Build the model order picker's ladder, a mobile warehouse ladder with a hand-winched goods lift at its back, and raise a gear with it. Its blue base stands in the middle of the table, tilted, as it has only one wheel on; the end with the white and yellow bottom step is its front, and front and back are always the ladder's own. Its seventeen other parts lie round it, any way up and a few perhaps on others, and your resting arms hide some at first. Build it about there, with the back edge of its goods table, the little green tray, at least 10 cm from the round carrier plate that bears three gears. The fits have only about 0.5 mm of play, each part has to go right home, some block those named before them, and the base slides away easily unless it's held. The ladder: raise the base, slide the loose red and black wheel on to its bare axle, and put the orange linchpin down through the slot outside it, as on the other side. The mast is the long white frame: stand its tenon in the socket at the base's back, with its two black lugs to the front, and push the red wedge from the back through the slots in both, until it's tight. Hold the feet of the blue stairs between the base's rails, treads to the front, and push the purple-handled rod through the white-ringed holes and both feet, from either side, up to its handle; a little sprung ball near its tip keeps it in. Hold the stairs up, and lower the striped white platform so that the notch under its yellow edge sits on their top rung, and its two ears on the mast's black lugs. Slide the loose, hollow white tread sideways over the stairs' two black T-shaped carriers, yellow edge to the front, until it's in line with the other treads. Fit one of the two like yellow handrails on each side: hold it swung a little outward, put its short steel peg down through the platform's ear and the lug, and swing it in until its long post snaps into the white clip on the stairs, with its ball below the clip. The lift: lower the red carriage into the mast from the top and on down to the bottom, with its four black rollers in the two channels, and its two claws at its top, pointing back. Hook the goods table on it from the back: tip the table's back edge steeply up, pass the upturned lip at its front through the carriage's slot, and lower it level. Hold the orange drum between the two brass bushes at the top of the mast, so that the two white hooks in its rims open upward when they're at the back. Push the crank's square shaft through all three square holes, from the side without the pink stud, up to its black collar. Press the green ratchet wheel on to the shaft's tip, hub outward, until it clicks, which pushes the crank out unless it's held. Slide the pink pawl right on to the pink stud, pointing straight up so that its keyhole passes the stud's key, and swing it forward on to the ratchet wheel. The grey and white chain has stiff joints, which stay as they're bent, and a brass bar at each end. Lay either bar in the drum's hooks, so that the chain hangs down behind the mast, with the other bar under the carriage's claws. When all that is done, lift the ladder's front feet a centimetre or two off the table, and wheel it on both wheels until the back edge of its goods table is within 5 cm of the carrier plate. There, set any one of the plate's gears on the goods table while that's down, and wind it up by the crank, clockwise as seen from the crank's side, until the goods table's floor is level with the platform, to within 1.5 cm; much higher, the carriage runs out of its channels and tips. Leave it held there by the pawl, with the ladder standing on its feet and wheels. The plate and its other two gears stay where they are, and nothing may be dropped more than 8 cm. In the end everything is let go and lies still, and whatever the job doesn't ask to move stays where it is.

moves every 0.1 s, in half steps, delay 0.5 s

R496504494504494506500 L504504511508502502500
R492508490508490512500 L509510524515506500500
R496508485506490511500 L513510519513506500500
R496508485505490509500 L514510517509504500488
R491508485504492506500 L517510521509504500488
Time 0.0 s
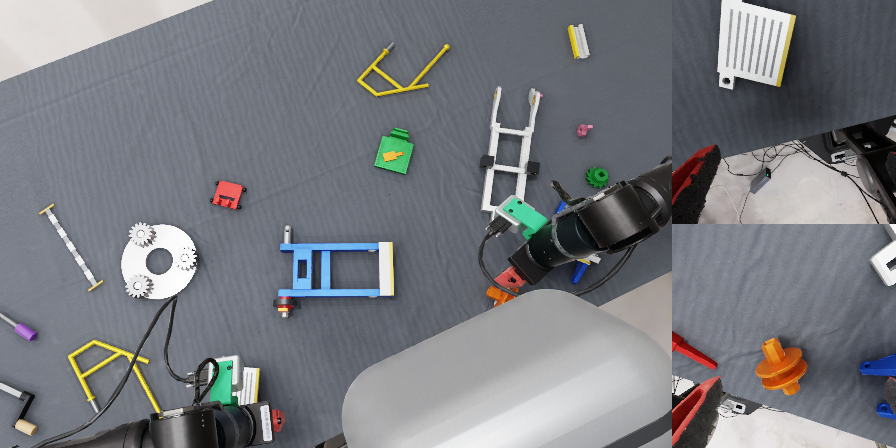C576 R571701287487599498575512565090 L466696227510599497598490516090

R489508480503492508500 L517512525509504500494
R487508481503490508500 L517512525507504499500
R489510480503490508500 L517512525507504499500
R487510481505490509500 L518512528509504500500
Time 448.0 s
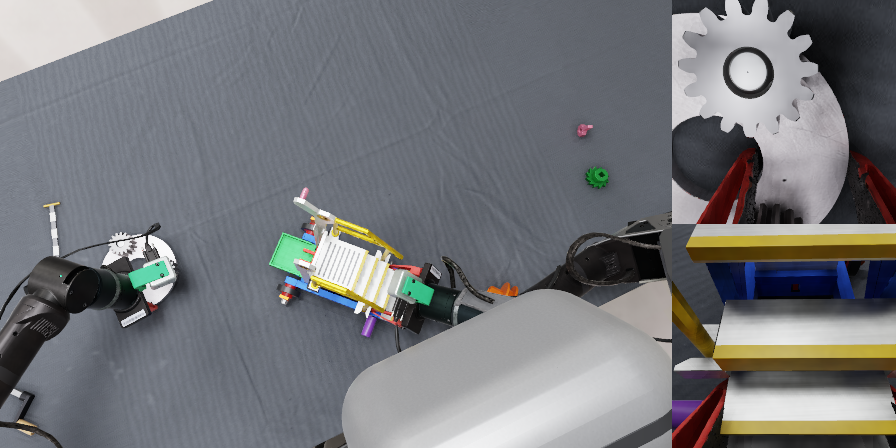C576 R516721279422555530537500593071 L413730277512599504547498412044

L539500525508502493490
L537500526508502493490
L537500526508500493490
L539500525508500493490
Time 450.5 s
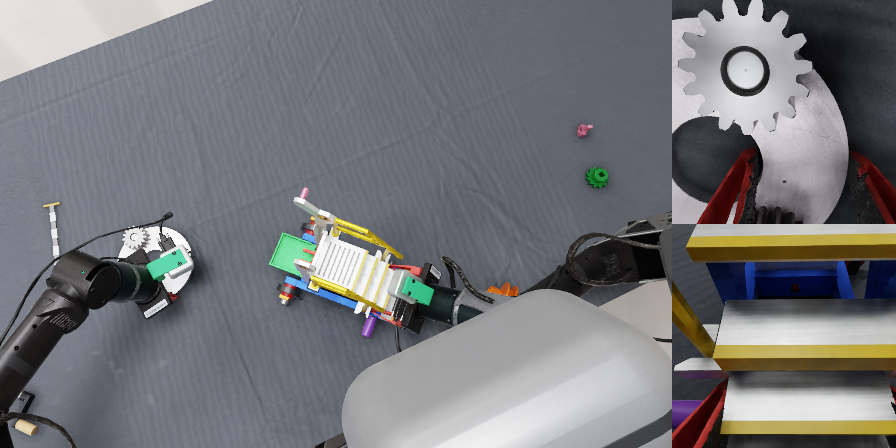C576 R516721279422555530537500593071 L421730281514599509553500415044

L505498504500504500490
L507498503500508500490
L509498504500508500490
L505498502500506500490
L504498502500506500490
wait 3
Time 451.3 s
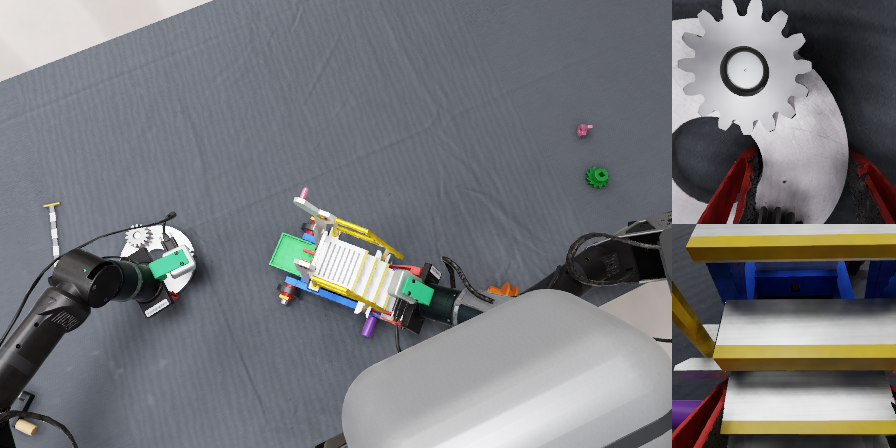C576 R516721279422555530537500593071 L422730282515599508550500413044

hold
L497498501499500502514
L497498501500500500513
L497498501500500500511
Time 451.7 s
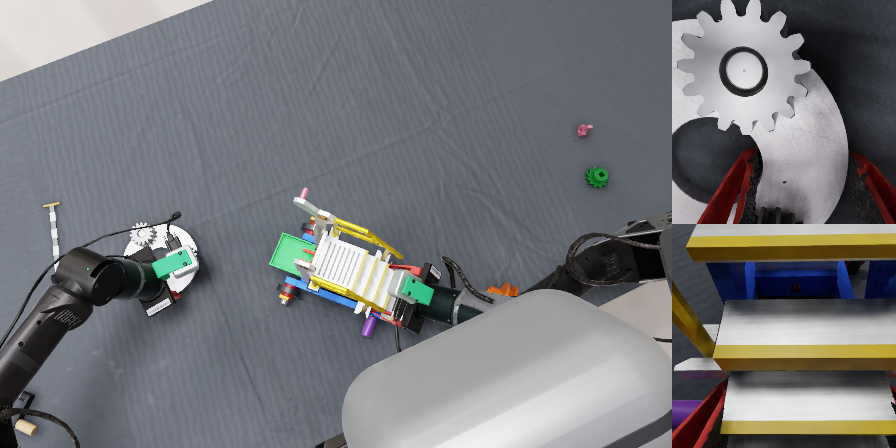C576 R516721279422555530537500593071 L423730282515599508548500412044

L482498496
L478486494
L475474493
L477466494
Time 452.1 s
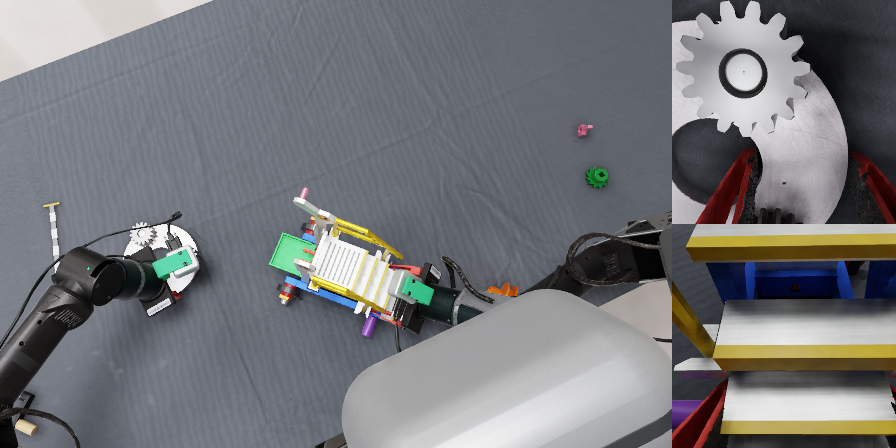C576 R516721279422555530537500593071 L425730283517598508547499412054

L478460494
L477458498
L470456499502496505500
L468456498502496505500
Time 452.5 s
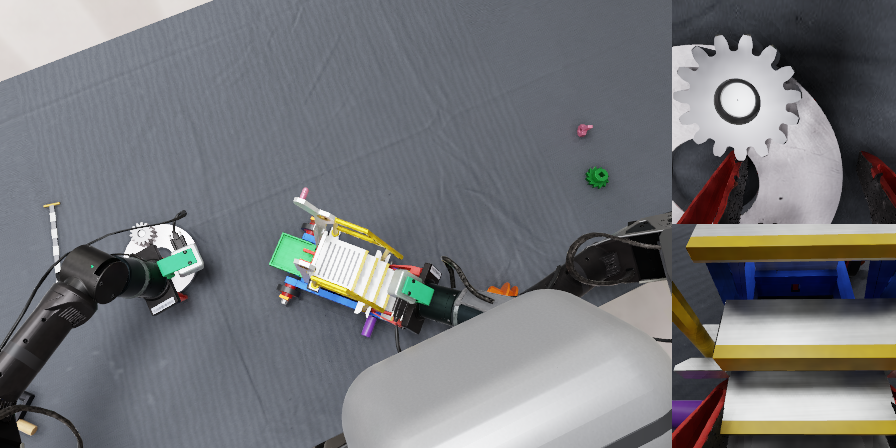C576 R516721279422555530537500593071 L425730282517598508546499411056

L468460498502496505500
L471460500
L474458499504498502500
L475456502
